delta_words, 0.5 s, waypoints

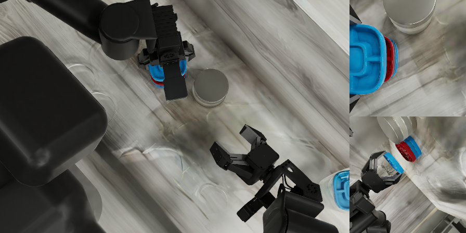R 105 1012 136, -68 22 70, -63 -66 -40, 107. L -20 1109 322, 0 100 0, -98 0 -20, 90. Camera 1201, 0 99 17, 100 0 0

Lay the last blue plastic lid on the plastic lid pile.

R right 1 up 4 near 15 tipaway 3 cw 1 tipleft 5 L away 1 tipaway 0 close 15
